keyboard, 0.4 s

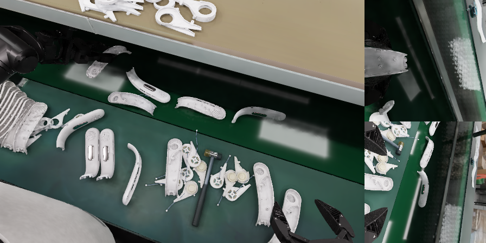R 268 544 38, -3 58 81, 100 0 4, 92. L -283 676 603, 58 63 51, 66 1 -75, 46. Camera 759, 0 91 40, 100 0 0

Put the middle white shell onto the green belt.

L> a1 f20 x11
